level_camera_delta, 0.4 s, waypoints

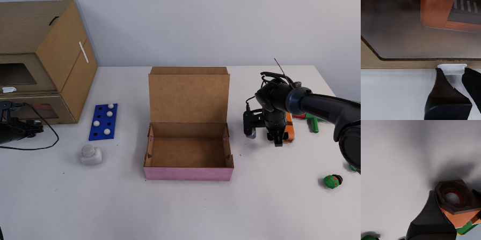R 295 547 417, 38 91 17, 9 -22 97, 48. L -504 554 457, -4 67 74, 100 1 4, 31. Camera 575, -1 76 65, 100 1 0

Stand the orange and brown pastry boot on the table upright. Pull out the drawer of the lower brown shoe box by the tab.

R497460497514511516486 L503501461485498511487
